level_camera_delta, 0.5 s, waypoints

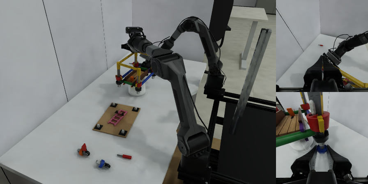R -9 598 1094, -71 43 -56, -61 1 79, 28. L -12 422 1080, -1 49 87, 100 0 1, 0. Camera 643, 0 55 84, 100 0 0

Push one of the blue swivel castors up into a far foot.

R502508501501501497489 L500497500499501500500
